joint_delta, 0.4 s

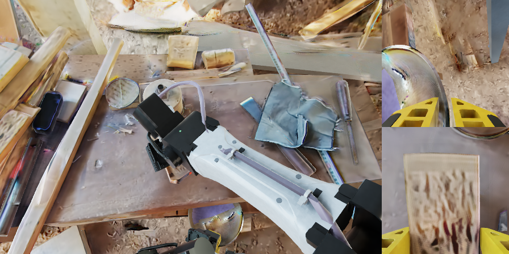R joints 43 108 78 -43 3 20, 308 49 66, 25 17 -95, 40 -92 -7, 57. L joints -71 102 12 42 2 36, 95 -54 -49, 20 -65 -74, -91 16 -38, 9. Camera 120 10 645, 40 -2 -92, -4 -100 0

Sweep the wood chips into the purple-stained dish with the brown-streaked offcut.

R398460479494401209459 L500500500500500500491
